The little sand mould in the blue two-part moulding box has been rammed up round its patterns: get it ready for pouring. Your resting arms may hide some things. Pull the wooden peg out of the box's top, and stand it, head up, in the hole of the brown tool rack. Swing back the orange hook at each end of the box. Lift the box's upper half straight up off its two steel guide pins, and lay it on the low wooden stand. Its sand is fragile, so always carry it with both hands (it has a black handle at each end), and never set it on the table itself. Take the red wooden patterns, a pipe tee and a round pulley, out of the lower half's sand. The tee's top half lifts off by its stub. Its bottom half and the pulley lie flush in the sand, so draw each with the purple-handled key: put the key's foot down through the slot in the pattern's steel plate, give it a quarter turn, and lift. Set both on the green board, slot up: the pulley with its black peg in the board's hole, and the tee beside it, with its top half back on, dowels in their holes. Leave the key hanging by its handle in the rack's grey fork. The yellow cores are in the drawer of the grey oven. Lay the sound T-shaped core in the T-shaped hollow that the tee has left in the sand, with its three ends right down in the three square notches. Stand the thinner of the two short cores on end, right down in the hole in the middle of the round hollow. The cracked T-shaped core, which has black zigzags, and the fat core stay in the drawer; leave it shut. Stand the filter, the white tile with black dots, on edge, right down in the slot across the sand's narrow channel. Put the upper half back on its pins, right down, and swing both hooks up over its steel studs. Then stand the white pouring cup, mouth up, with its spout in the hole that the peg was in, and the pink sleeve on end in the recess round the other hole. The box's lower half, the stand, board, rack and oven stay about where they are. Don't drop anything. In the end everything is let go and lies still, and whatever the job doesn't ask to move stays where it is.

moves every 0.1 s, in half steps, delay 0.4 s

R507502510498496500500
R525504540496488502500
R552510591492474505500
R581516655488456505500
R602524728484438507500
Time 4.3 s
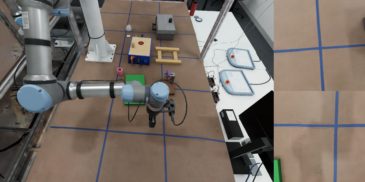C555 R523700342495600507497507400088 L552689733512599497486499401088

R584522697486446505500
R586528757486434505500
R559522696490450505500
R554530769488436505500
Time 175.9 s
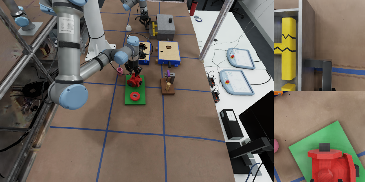C555 R496719442501600500590499456042 L527734640519598499402519503017

L458496499
L456496499500500504490
L456496499
L454496499
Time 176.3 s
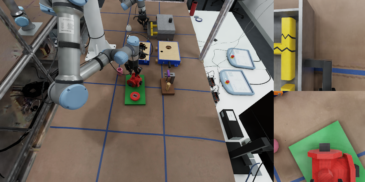C555 R496719442501600500590499456042 L521734640518598500402518503017

L452496499498500504490
L452496499
L454496499
L458496499498500504490
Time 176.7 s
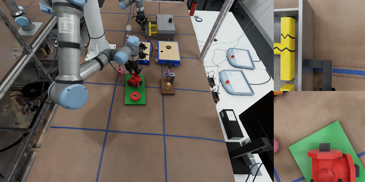C555 R496719442501600500590499456042 L516734641516599500401516503017

L468496498
L476496498
L482498497
L484498497
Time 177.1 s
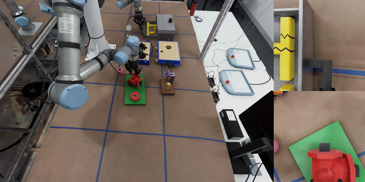C555 R496719442501600500590499456042 L510734641515599500401515503017

L486498497
L488498497
L492498497
L494498496500500500516
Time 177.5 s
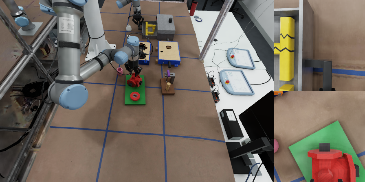C555 R496719442501600500590499456042 L508734641514599500401514503016

L496498496500500500516
L498498498500500500516
L498498498500500500516
L498498498500500500516
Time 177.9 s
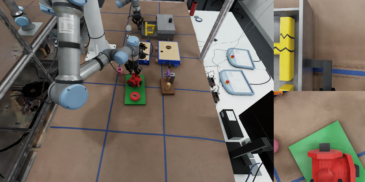C555 R496719442501600500590499456042 L507734641514599500401514503016

hold
hold
hold
hold
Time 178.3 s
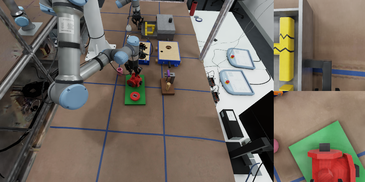C555 R496719442501600500590499456042 L506734641514599500401514503032

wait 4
L498488500
L496476500
L496464500
L496456500
L494452500
L496460500
L496470500
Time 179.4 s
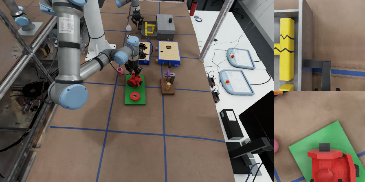C555 R496719442501600500590499456042 L506732641514599500401514503032

L498482500
L500490500
L500494500
hold
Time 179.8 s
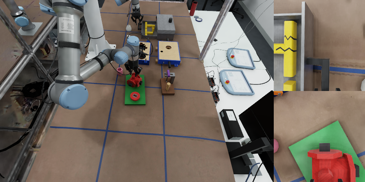C555 R496719442501600500590499456042 L505727641514599500401514503032

hold
L515492511502502502500
L550474535506502506500
L595444566509504513500
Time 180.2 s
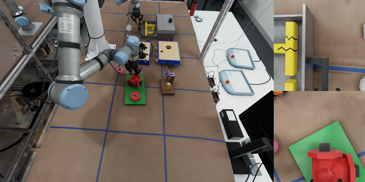C555 R496719442501600500590499456042 L505726641514599500401514503032

L633406595509502519500
L654370612504502524500
L650350610496500522500
L622364590491498519500
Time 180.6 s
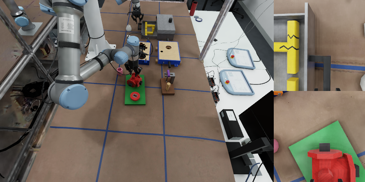C555 R496719442501600500590499456042 L508724643513599501401513504032

L584398560491498513500
L550436535492498507500
L527466516
L513484507
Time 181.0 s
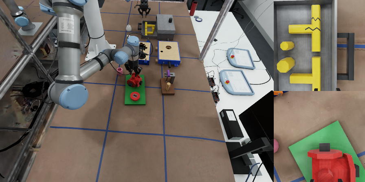C555 R496719442501600500590499456042 L526709656503600503400503504032

L506494504
hold
hold
hold
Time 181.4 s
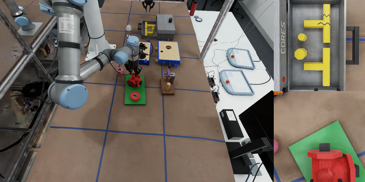C555 R496719442501600500590499456042 L532701660500600500400500504032

hold
hold
hold
L500502498
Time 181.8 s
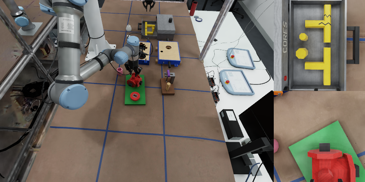C555 R496719442501600500590499456042 L532701661500600500400500503032

L500504498500494500500
L500508498500488500500
L502512498500480500500
L502518498500470500500
L504522498502462500500
L504526498502454500500
L504530498502446500500
L504534498500440500500
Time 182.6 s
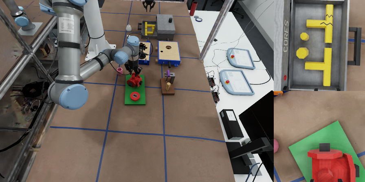C555 R496719442501600500590499456042 L532702660500600500400500498032

L504538498500434500500
L504542496500428500500
L504544496500424500500
L502546496500422500500
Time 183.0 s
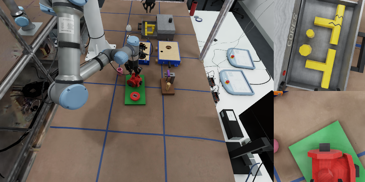C555 R496719442501600500590499456042 L533705660500600500402500478032

L502546496500420500500
L502546496500420500500
L500546496500418500500
L500546496500420500500
